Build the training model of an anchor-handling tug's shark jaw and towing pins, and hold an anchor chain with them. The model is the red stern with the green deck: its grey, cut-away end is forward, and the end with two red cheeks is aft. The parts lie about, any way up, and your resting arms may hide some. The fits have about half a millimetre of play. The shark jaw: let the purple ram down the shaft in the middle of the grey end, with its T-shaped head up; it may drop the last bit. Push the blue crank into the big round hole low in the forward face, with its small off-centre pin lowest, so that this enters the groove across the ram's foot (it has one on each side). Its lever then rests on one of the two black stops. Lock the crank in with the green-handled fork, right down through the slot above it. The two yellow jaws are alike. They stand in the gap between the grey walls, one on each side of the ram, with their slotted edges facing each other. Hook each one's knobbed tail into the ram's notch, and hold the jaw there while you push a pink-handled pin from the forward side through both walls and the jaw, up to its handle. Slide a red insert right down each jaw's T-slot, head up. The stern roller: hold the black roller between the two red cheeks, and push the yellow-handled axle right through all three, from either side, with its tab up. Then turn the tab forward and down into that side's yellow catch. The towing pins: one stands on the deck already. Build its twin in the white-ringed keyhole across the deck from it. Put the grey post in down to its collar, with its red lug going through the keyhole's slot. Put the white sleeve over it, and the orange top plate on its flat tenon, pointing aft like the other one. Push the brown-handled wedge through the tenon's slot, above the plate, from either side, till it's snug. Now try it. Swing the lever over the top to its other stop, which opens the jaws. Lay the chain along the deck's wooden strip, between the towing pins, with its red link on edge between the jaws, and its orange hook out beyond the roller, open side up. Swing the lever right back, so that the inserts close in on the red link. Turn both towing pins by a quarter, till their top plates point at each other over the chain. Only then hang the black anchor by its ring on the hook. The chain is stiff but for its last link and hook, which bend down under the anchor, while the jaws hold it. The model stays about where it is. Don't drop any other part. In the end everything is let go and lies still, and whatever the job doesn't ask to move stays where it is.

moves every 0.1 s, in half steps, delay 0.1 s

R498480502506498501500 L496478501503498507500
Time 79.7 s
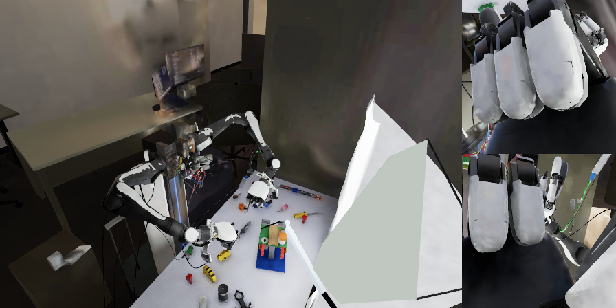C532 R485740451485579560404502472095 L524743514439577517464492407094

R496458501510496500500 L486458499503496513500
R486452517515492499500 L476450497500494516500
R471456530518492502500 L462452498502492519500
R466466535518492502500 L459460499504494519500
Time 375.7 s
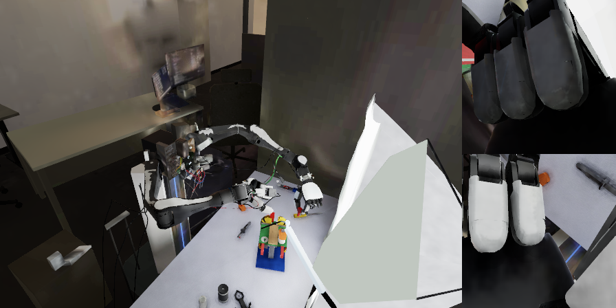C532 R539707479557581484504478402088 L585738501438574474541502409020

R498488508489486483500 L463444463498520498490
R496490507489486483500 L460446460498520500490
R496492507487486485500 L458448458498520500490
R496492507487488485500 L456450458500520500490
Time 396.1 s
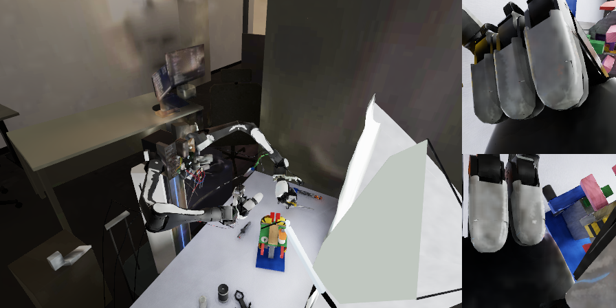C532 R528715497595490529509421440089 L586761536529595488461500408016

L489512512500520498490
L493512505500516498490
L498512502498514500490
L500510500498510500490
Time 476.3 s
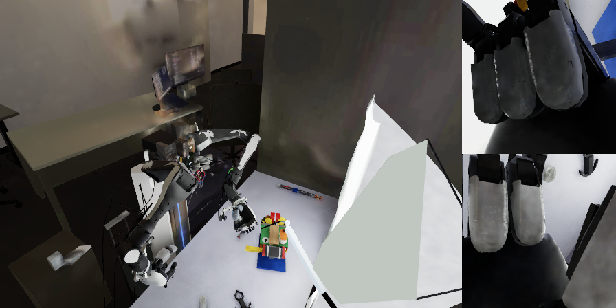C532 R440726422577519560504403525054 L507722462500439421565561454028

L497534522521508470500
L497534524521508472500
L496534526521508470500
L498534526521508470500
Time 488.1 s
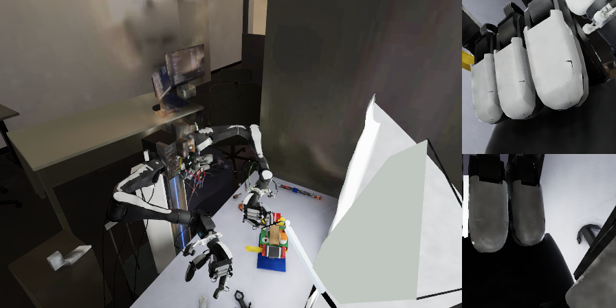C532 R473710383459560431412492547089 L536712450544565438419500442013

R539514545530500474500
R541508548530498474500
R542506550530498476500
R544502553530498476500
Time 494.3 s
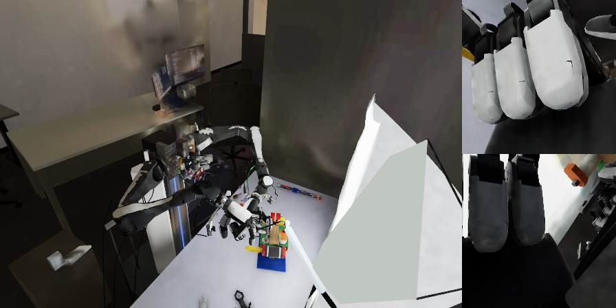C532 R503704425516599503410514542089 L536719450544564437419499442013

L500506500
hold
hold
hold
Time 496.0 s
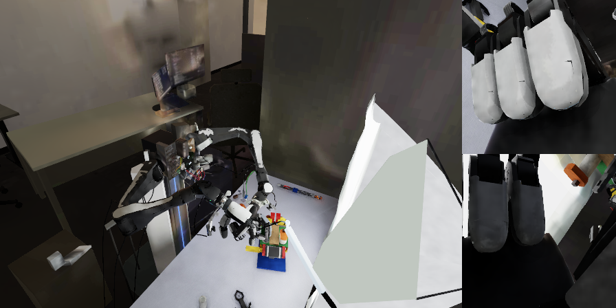C532 R503704425516599503410514542089 L536729450544564437419499442013

L498508500
L498504500
L498504500
L498504500
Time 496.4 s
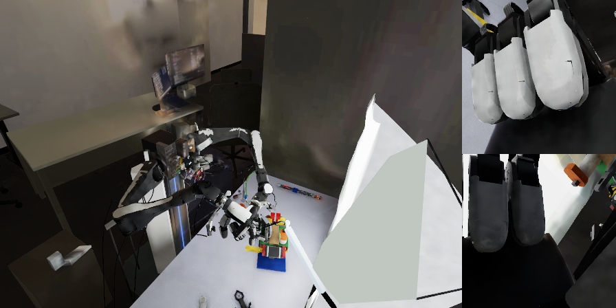C532 R503704425516599503410514542089 L536730450544564436418498442013

L498504500
L498504500
L498504500
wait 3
L502498500
L504494501
L504494501500498500519
L504494501498498500519
L504496501498498500512
L503496503500500500509
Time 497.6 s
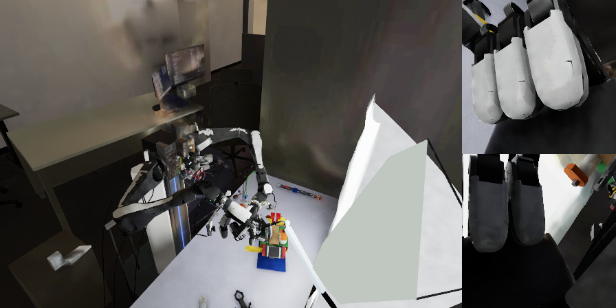C532 R503704425516599503410514542089 L536730450544564437419499442018

L503496503500500500507
L505494503500500500505
L503496503500500500505
L502496500
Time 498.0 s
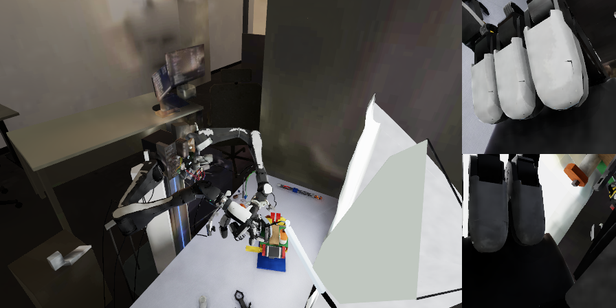C532 R503704425516599503410514542089 L536730450544564437419498442022

L499490504
L498486508
L495478513
L488470516
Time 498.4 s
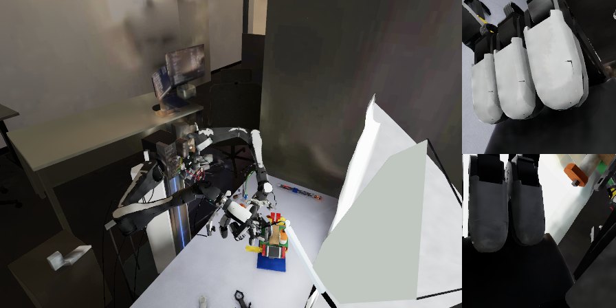C532 R503704425516599503410514542089 L536729451544564437419499441023

L484464519
L485460521
L491472514
L497486505
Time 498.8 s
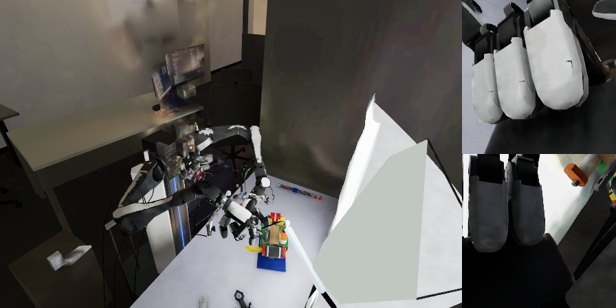C532 R503704425516599503410514542089 L534724454544564437419498442023

hold
L498498500
L496496499
L496496499
L497498497
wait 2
L482490508500502502523
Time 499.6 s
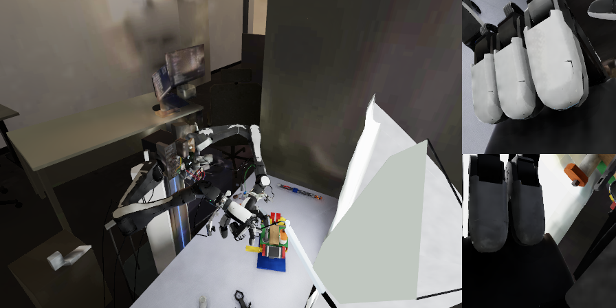C532 R503704425516599503410514542089 L533722455544564437419499441023

L466482515501502504523
L443496510499506506517
L433512500497506505511
L427528496500506508508
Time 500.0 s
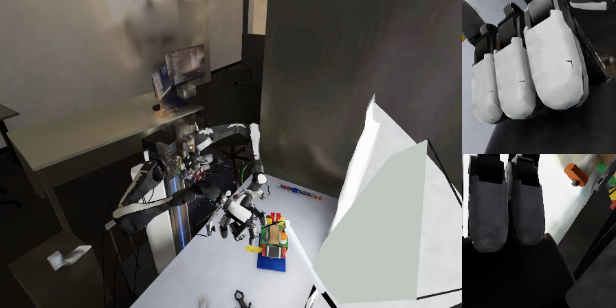C532 R503704425516599503410514542089 L527720456542563435418497443039

L422534483501508506506
L426538475501508506505
L430540472501508506500
L431538469501508504500
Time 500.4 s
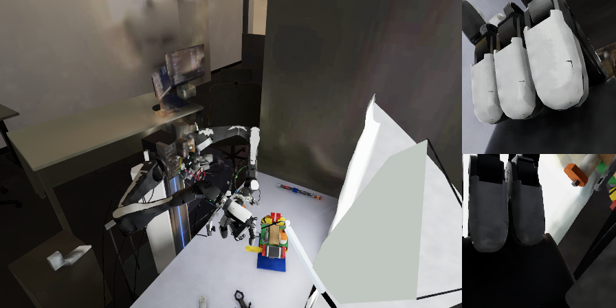C532 R503704425516599503410514542089 L514725453538564433415494447042

L432538463501508504500
L435540461502506502500
L435540459502506502500
L434540455503506503500
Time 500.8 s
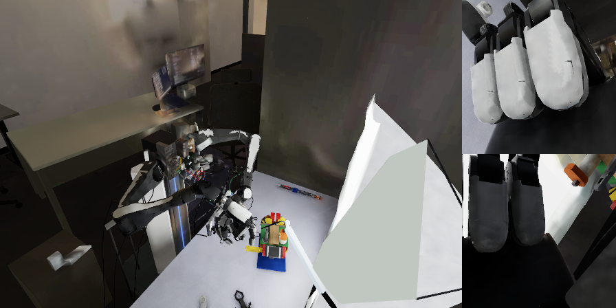C532 R503704425516599503410514542089 L502731446534564431413493451042

L437538453502506502500
L437534449502506502500
L438532447503506503500
L440528446504506501500
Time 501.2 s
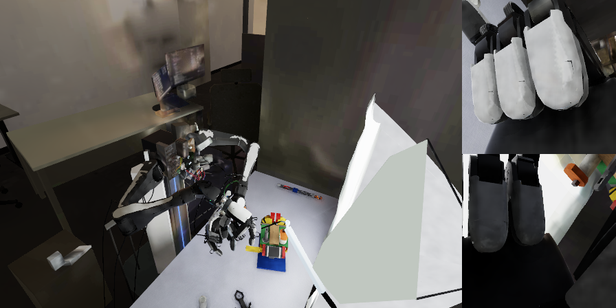C532 R503704425516599503410514542089 L492738438532565431412493453042

L441526442504506501500
L444524439504504499500
L444526439504504499500
L446524437504504499500
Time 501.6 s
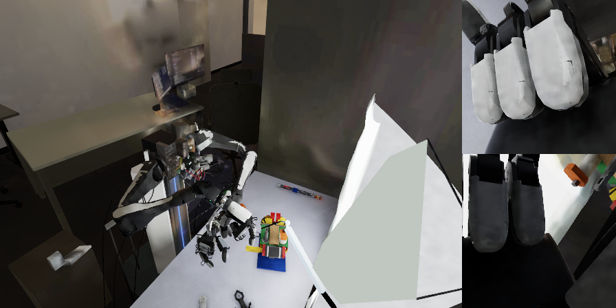C532 R503704425516599503410514542089 L483743427530567432411495455042

L449522435506502499500
L451520434506500499500
L455518435506500499500
L460516442508500500500
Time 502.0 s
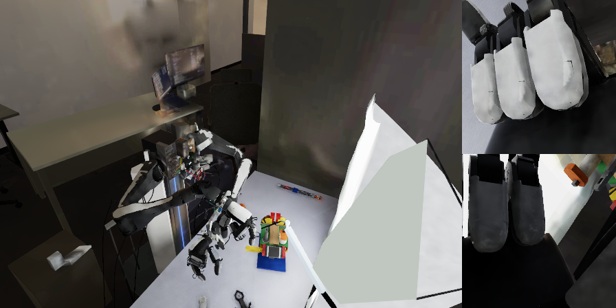C532 R503704425516599503410514542089 L477747417530570435411497455042

L468512452
L474508459502500498500
L480510471
L483508476504500501500
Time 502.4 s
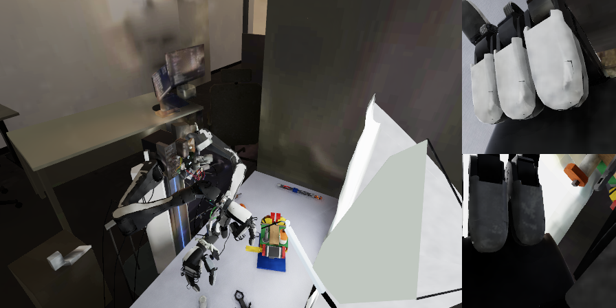C532 R503704425516599503410514542089 L472750408530574439411499454042

L487510483
L491508484502502498500
L493510486
L493510486502500500500
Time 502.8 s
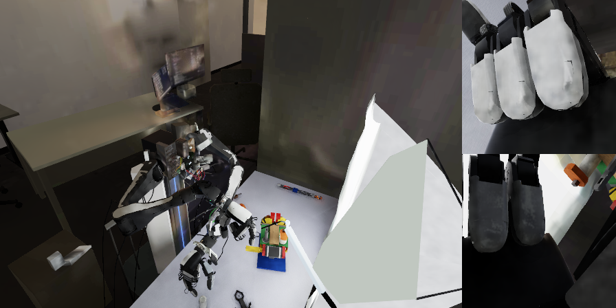C532 R503704425516599503410514542089 L470752404530575442411499454042

L493510486
L492508488
L495504495
L496502499
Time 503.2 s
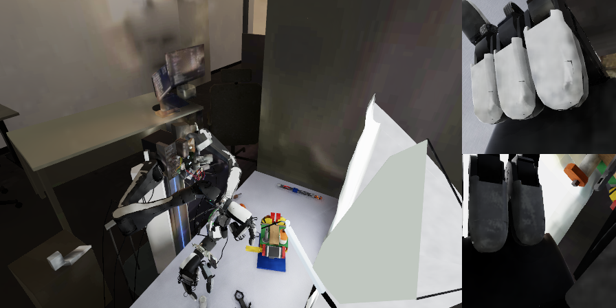C532 R503704425516599503410514542089 L469754402530576442411499454042

hold
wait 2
L498520500502502500500
L500534498
L500540498
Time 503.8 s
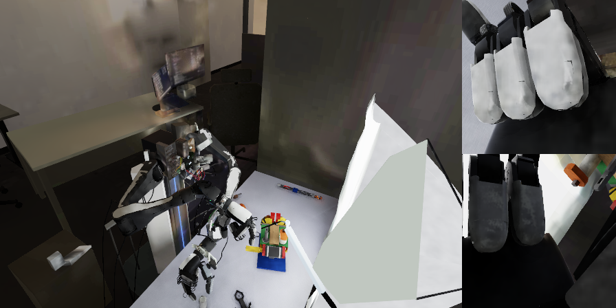C532 R503704425516599503410514542089 L469755402529576442411499455042

L500532502
L496524499
L497520497
L498520498
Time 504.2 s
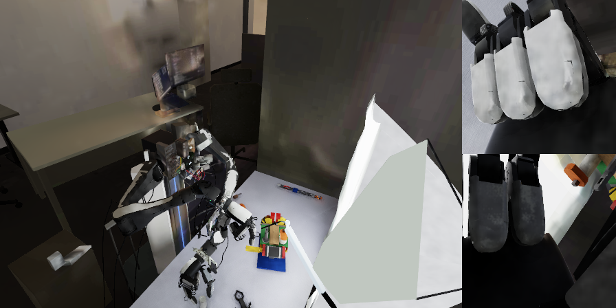C532 R503704425516599503410514542089 L469760401529576442411500455042

L498520500
L498514500
L498514500
L500516500
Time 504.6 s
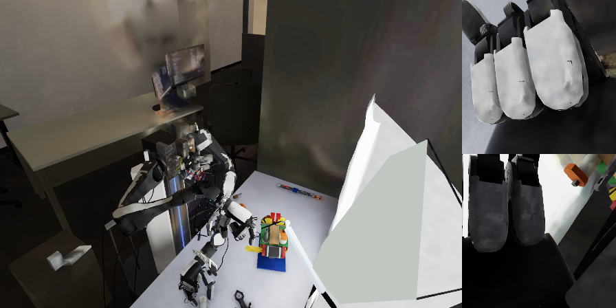C532 R503704425516599503410514542089 L469763401529576442411500455042

L500514500
L500510502502498500460
L498504502502498500460
L498502502502500500471
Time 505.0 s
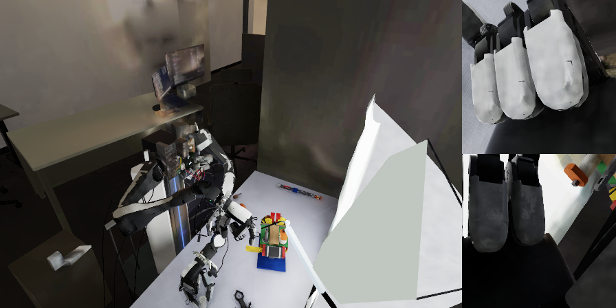C532 R503704425516599503410514542089 L470765401529577443411500454031

L500502500500500500476
L502502500500500500476
L500502502502500500476
hold
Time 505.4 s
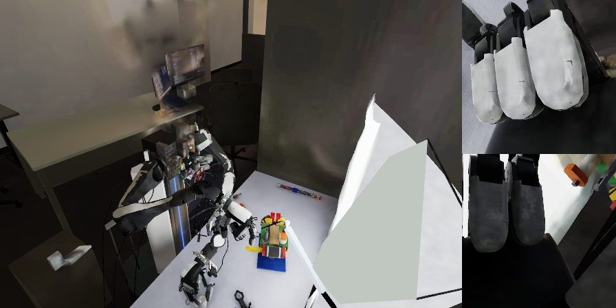C532 R503704425516599503410514542089 L470765401529577443411500454028

hold
hold
hold
L506484499498500500490
L512466501
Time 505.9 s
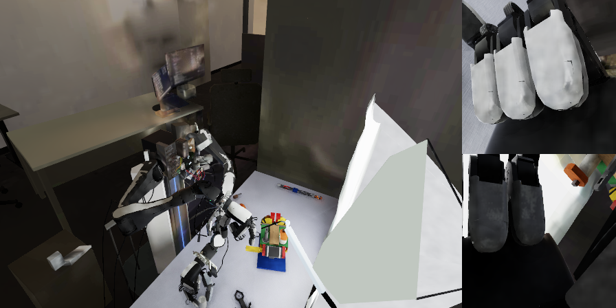C532 R503704425516599503410514542089 L469765401529577443411500454028

L526456520492496507490
L546450535487492512490
L542474534495492511490
L549480539497492512490
